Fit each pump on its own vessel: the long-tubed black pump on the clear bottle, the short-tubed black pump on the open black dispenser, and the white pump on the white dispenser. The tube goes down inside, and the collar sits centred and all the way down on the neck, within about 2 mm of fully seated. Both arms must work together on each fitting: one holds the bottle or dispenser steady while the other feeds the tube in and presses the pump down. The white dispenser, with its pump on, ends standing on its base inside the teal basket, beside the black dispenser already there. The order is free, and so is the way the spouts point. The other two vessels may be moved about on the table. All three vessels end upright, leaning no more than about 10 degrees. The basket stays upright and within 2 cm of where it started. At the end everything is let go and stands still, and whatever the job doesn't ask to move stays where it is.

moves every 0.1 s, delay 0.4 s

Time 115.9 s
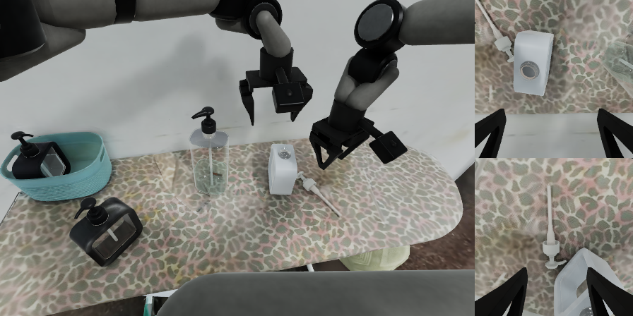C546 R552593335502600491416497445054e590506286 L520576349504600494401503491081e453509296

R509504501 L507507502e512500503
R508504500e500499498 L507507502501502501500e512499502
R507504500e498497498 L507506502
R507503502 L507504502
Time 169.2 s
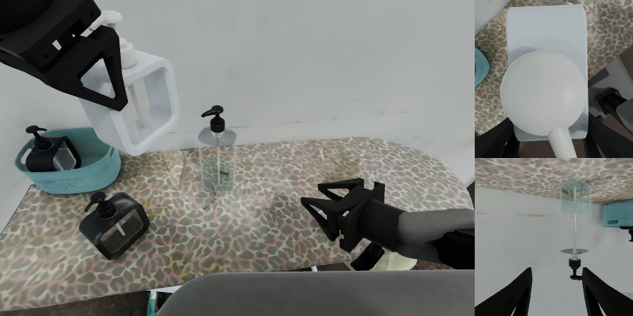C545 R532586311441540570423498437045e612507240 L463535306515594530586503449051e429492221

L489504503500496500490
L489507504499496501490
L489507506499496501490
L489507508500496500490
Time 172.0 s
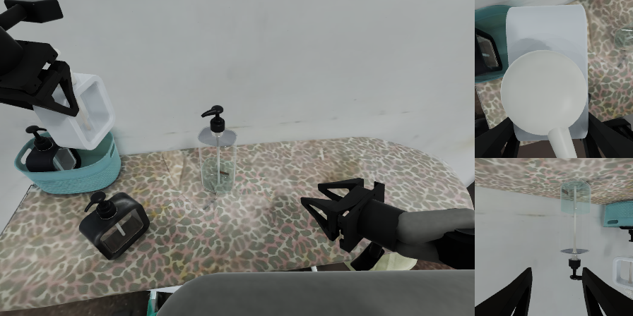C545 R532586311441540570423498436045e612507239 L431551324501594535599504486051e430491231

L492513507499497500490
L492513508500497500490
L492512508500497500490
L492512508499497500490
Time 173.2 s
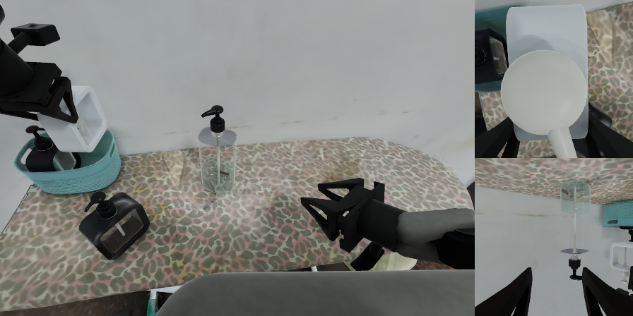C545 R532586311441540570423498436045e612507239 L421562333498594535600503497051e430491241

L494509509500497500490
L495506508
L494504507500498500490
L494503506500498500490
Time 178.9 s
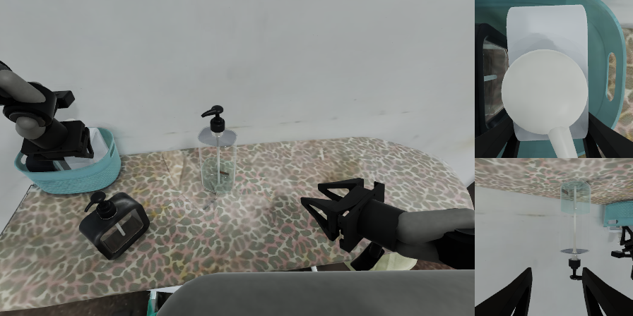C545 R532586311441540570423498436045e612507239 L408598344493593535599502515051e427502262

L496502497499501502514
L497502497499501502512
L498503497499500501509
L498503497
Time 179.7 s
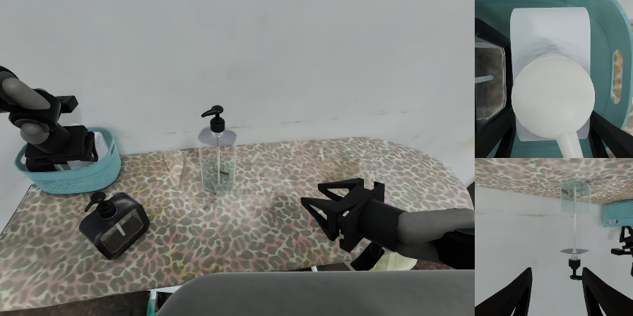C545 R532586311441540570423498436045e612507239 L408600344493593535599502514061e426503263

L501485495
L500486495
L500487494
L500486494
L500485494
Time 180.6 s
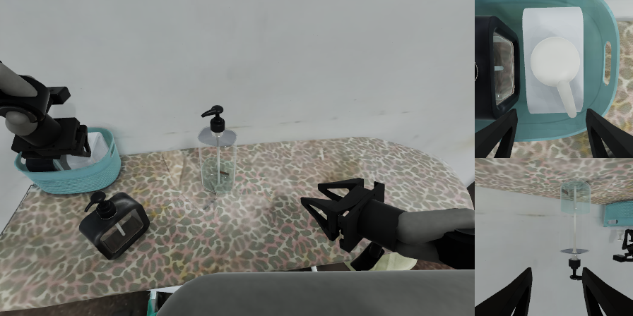C545 R532586311441540570423498436045e612507239 L408592341492594534599504514061e427500258

L501491495
L500490496500500500510
L501489495499500499511
L501485495500500499507
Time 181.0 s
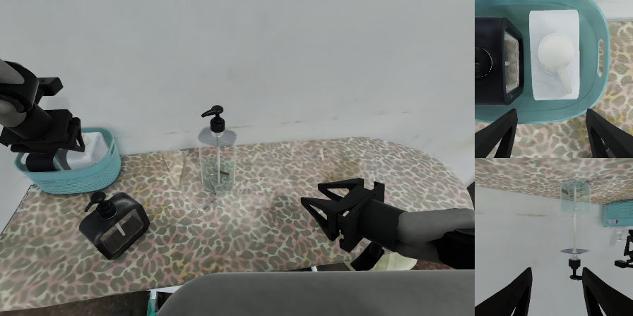C545 R532586311441540570423498436045e612507239 L408586339492594534599504514061e427497255

L501485496
L502485496
L503485496
L503485496
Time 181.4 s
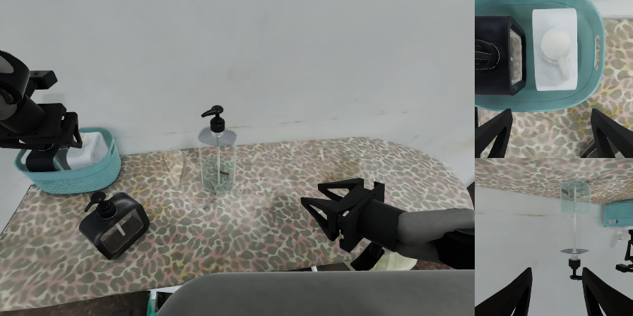C545 R532586311441540570423498436045e612507239 L408582337491594533599504514070e427496252

L503488498
L503494499
L502498500
hold
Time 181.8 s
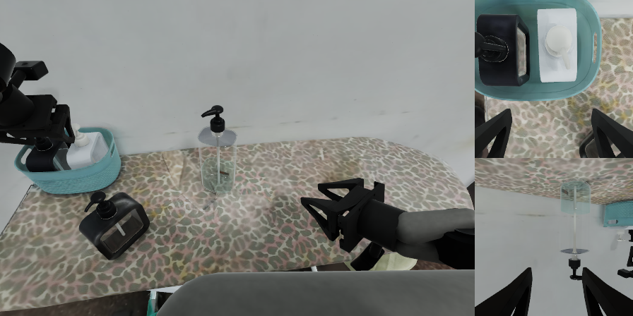C545 R532586311441540570423498436045e612507239 L408577335491594533599504514071e428495249

hold
hold
hold
hold
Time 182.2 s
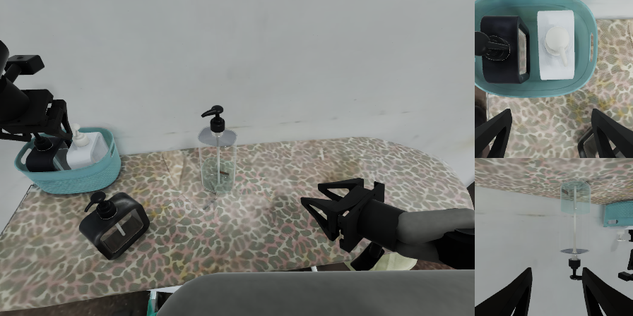C545 R532586311441540570423498436045e612507239 L408575335491594533599504514071e428494247

hold
hold
hold
hold
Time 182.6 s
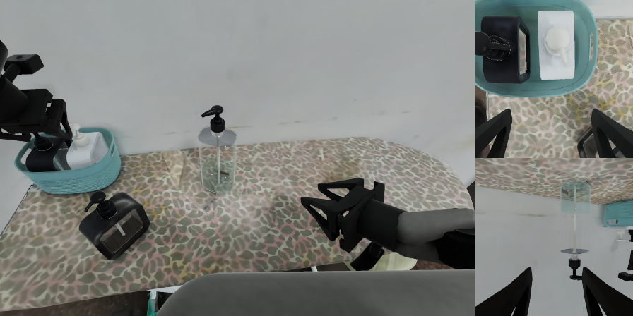C545 R532586311441540570423498436045e612507239 L408574335492594533599504514071e428494247

hold
hold
hold
hold
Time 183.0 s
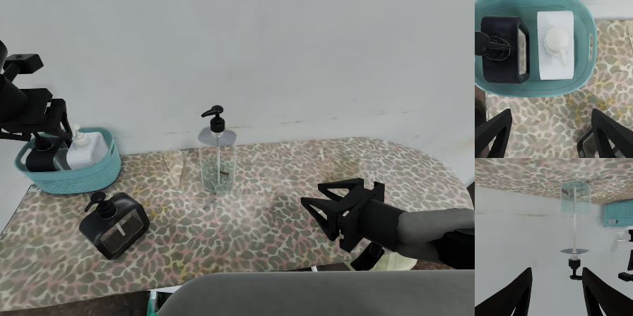C545 R532586311441540570423498436045e612507239 L408574335492594534599504514071e428494247

done
